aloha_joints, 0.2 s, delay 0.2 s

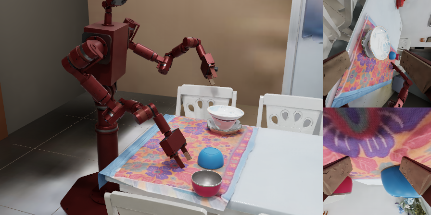R joints 131 -107 -35 -91 -15 72 139, 543 -492 32, 56 -13 -82, 24 97 1, 74. L joints 23 79 -47 -79 -58 69 -67, 621 156 243, 43 -64 -64, 18 -63 75, 73. Base. Head -31 53. Camera 734 -2044 863, -18 92 -34, 98 19 0
[0.406, 1.379, -0.825, -1.378, -1.015, 1.202, -1.175, 0.99, 2.290, -1.867, -0.607, -1.589, -0.269, 1.255, 2.424, 1.00, 0.000, 0.000, 0.000, -0.534, 0.920]

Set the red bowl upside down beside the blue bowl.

[0.406, 1.379, -0.825, -1.378, -1.015, 1.203, -1.175, 1.00, 2.293, -1.803, -0.750, -1.711, -0.258, 1.452, 2.463, 0.99, 0.000, 0.000, 0.000, -0.533, 0.919]
